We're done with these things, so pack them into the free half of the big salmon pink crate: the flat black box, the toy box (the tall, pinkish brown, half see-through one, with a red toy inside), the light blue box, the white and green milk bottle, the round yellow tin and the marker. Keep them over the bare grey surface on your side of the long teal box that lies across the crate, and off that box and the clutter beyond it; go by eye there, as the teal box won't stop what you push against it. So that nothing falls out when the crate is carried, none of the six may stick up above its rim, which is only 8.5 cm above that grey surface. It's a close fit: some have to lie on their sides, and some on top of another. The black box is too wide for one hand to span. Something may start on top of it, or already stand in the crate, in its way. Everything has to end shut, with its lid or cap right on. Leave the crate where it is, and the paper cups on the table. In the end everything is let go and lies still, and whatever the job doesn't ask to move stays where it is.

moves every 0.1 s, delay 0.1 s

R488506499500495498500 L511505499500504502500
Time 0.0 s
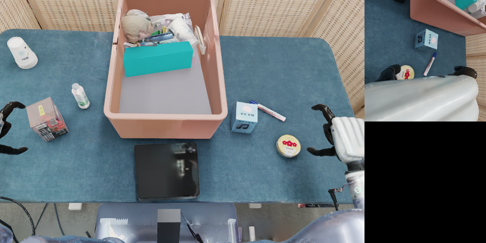C561 R593650331460574553500442581098e619588254 L406656330538579548495450587096e380587255

R477511498499491495500 L523509497500509504500
R470515497499488494500 L531512496500512505500
R469515497499488495500 L531512497500512505500
R468516497499488494492 L531512497500512505494
R468515498499488494492 L531512496500512505494
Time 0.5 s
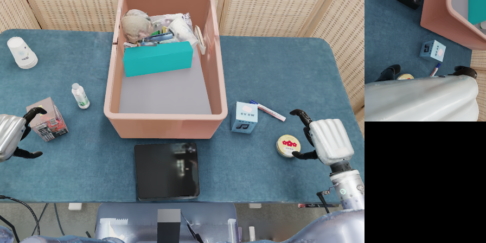C561 R581655330458578546482443580098e618591258 L418660329539582542513450586096e381591258

R468515498499487495491 L532512496499512505492
R468515497499487494495 L532512496499512505495
R468516497499487494492 L532512497500512505492
R468515497499488495494 L531512496500512505494
R469515497499488494492 L531512496500512505492
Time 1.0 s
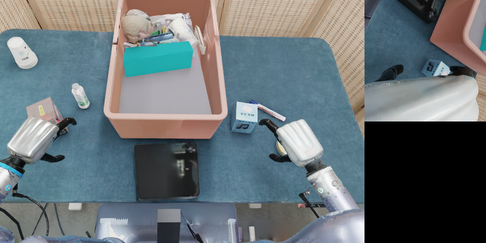C561 R565663329458583536459447575084e616595264 L433666327538586534535453581084e382594264

R468515497499487494495 L531513496500511505495
R468516497499487494492 L532513496500511505492
R468516497499488494495 L532513496499512505495
R468516497499488494494 L532512496499512505494
R468515497499487494500 L531512496500512505500
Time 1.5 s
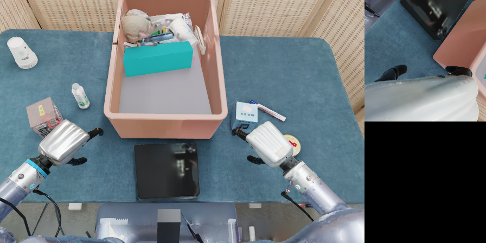C561 R550670327461588526439454564071e613598272 L448673326535590526555457572072e385597271

R468515497499487494500 L532512496500512504500
R468516497499488494500 L531513496499512505500
R468516497499488494500 L531513496499512506500
R468515497499487494500 L531512496500512505500
R481509499500492497500 L520507498500507502500
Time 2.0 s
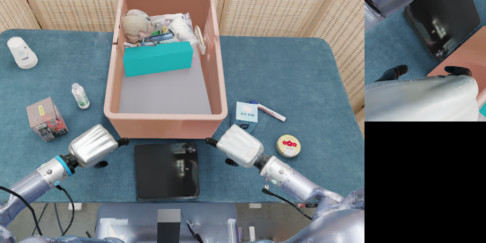C561 R534678326466592516422462550068e608600282 L463679324531593519573464559070e389600279

R484508499500494497500 L516507499500506502500
R483510499500493496500 L516509499500506503500
R481510499500493497500 L518508499500506503500
R488506500500496498500 L511505499500504502500
R492507499500497499500 L507506500500503501500
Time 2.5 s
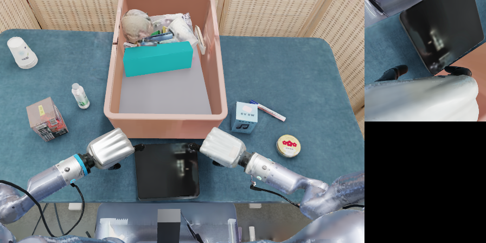C561 R525682325469594513415467540068e604601288 L472683323529594516580467550069e393602284

R494508500500497499500 L506508500500502501500
R494509500 L507508498500502501500
R495508499499498499500 L506507499500502501500
R495507499 L504506500
R496507499500498499500 L505506499500502501500
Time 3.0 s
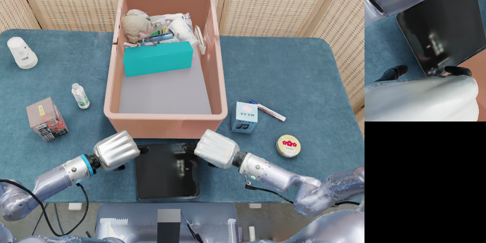C561 R523686325470595511413468537068e601604290 L475686323528595515582469547069e395604286

R496507499 L505506499
R496506499500498499500 L504505499500502501500
R498503499 L502503500
R499502499
R500501500
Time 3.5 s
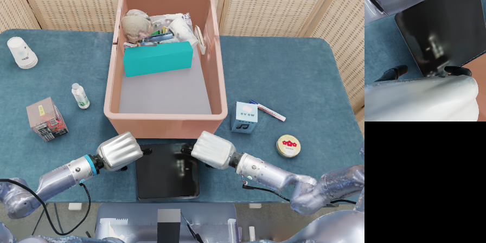C561 R521688325471595511412469535068e599605291 L476688323527595514584470546069e396606287

hold
hold
R497509499 L504509499
R494518499 L506517500
R492519499 L508518499
R494515499 L508515500
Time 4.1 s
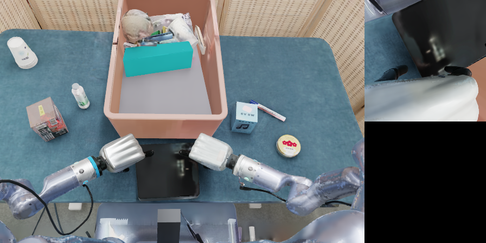C561 R520693325471595510411469535068e598609291 L477693323526595514584470545069e398609287

R493509499 L508509500
R493506499 L508504500
R492502500 L508501501
R492499500 L508499501500500499500
R490495497500500502500 L508495499500500498500
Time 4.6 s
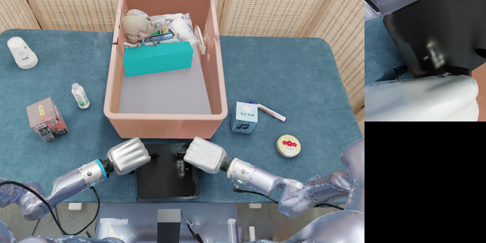C561 R516696325472595510411470535068e595613290 L481696323527595514584470545069e400613287

R489493495500499503500 L509493498500500497500
R489489493500499504500 L509489495500500496500
R489486491500499504500 L510486493500500496500
R489475489500499504500 L510475491501500496500
R489466487500499504500 L510466490501501496500
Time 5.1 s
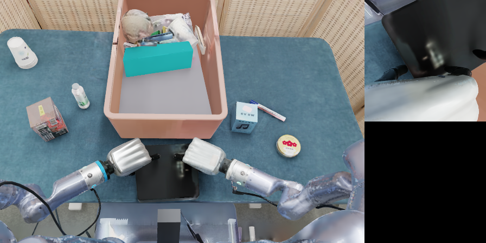C561 R516695323472595511411470535068e596612290 L481695321526595514584470546069e400613286

R489473492499499505500 L509473495500501496500
R489484496499499505500 L509484499500500496500
R489490497500499504500 L510490501501500497500
R489491497501499504500 L510490501501500497500
R489491498501499504500 L510490500501501496500
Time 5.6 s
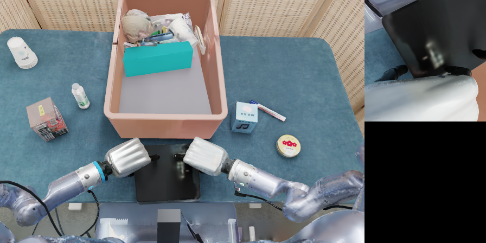C561 R516689321472595510411470535068e599608290 L481689319526595514584470546069e397609286

R489491498501499504500 L510490500501501496500
R489490498501499504500 L510489500501501496500
R489490498500499504500 L510490500501501496500
R489490498500499504500 L510490500501501496500
R489475497501499503500 L510474499502501496500
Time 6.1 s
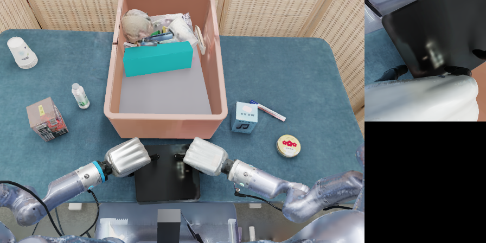C561 R516689321471595510411470535068e600607289 L481689319527595513584470546069e396608286

R489460497501499503500 L510459499502501496500
R489444496502500504500 L508445500503501496500
R488436494503500504500 L507437499504502496500
R488432494503500504500 L506434500504503496500
R488432496503500503500 L506433503505503496500
